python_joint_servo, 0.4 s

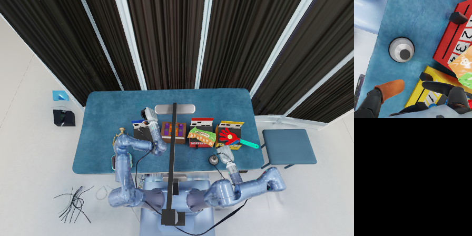R joints 13 -66 -8 -116 -85 82 -46, 285 -292 143, 24 10 -97, 89 36 26, 25, tips 3 102 110, -8 124 134, -13 79 74, -29 84 66, -47 88 59. L joints -81 -88 -30 -95 -12 99 112, 500 206 250, 8 55 -83, 100 -4 6, 24, tips -2 102 112, 15 127 134, 23 76 91, 36 81 75, 55 88 71. Camera -86 -26 1383, 46 1 -89, -1 -100 -2
right.servo_j([0.232, -1.156, -0.143, -2.021, -1.480, 1.431, -0.798])
right.gripper.move(0.025)
right.move_thumb(0.003, 0.102, 0.110)
right.move_index(-0.008, 0.124, 0.134)
right.move_middle(-0.013, 0.079, 0.074)
right.move_ring(-0.029, 0.084, 0.066)
right.move_little(-0.047, 0.088, 0.059)
left.servo_j([-1.414, -1.540, -0.522, -1.665, -0.215, 1.727, 1.954])
left.gripper.move(0.024)
left.move_thumb(-0.002, 0.102, 0.112)
left.move_index(0.015, 0.127, 0.134)
left.move_middle(0.023, 0.076, 0.091)
left.move_ring(0.036, 0.081, 0.075)
left.move_little(0.055, 0.088, 0.071)

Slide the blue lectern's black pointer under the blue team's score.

right.gripper.move(0.030)
right.move_thumb(0.003, 0.102, 0.109)
right.move_index(-0.008, 0.123, 0.134)
left.servo_j([-1.201, -1.442, 0.015, -2.103, 0.490, 1.704, 1.789])
left.gripper.move(0.036)
left.move_thumb(-0.002, 0.101, 0.113)
left.move_index(0.015, 0.129, 0.135)
